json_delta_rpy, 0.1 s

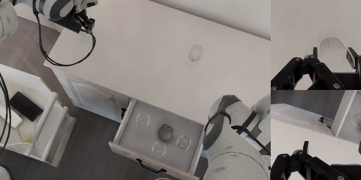R 338 -561 171, -1 0 -100, -11 99 0, 87. L 683 115 100, 0 0 -100, 27 96 0, 55. Camera 40 -246 1213, 35 7 -94, 20 -98 0

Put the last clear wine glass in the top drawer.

{"right": {"grip": 1.00}, "left": {"position": {"x": -11.8, "y": -9.2, "z": 12.0}, "rotation": {"roll": 0.0, "pitch": 0.1, "yaw": -0.5}, "grip": 0.17}}
